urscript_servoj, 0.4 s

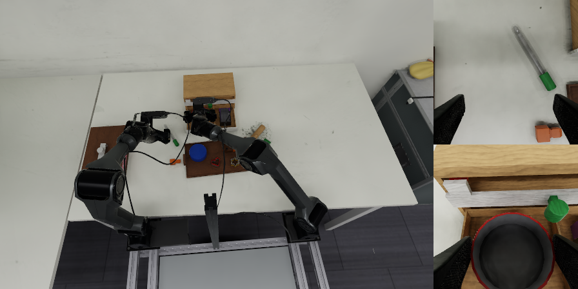R joints 46 145 -122 -51 46 76, 500 75 58, 75 1 -66, 1 -100 -1, 84. L joints -9 89 -53 5 34 -10, 353 263 101, 40 0 -91, -1 -100 0, 96. Camera -171 18 954, 49 -1 -87, -5 -100 -1
servoj([0.8074, 2.5343, -2.1321, -0.8917, 0.8001, 1.3259]) # right
rq_move(40) # right
servoj([-0.1548, 1.5585, -0.9321, 0.0786, 0.5937, -0.1709]) # left
rq_move(9) # left

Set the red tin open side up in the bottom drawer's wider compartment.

servoj([0.8069, 2.5521, -2.1250, -0.9011, 0.7832, 1.3413]) # right
rq_move(69) # right
